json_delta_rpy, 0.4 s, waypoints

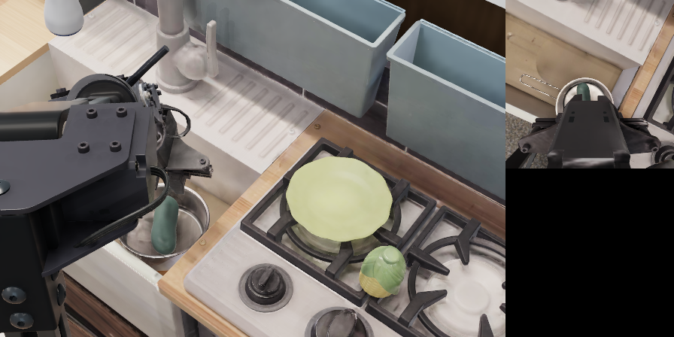R 273 210 29, 29 10 -95, 44 -90 4, 21. Camera -18 -122 594, 49 38 -79, 61 -79 0

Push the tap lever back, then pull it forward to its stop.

{"arm": {"position": {"x": 77.9, "y": 40.0, "z": 48.0}, "rotation": {"roll": 12.8, "pitch": -19.8, "yaw": -12.9}, "grip": 0.00}}
